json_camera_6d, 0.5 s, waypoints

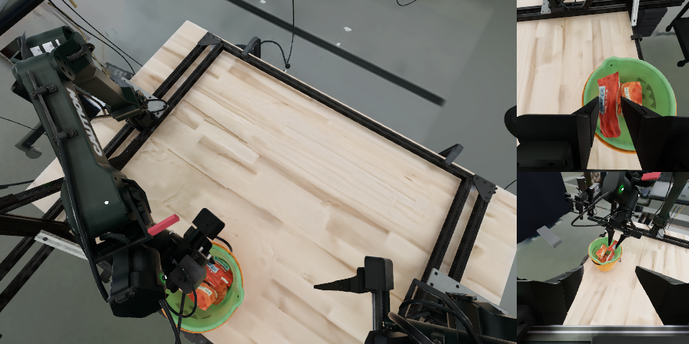R 82 199 334, -80 9 60, 11 -95 29, 79. L -103 186 492, 43 55 72, -62 76 -21, 28. Camera 703, 0 -29 -96
{"right": {"position": [0.082, 0.199, 0.334], "rotation": [-0.594, -0.298, -0.748, 0.110, -0.950, 0.291], "gripper": 0.079}, "left": {"position": [-0.103, 0.186, 0.492], "rotation": [0.658, 0.351, -0.666, -0.616, 0.760, -0.207], "gripper": 0.028}}

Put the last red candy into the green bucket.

{"right": {"position": [0.082, 0.199, 0.334], "rotation": [-0.594, -0.299, -0.747, 0.110, -0.950, 0.292], "gripper": 0.080}, "left": {"position": [-0.111, 0.215, 0.504], "rotation": [0.712, 0.315, -0.628, -0.562, 0.791, -0.240], "gripper": 0.000}}
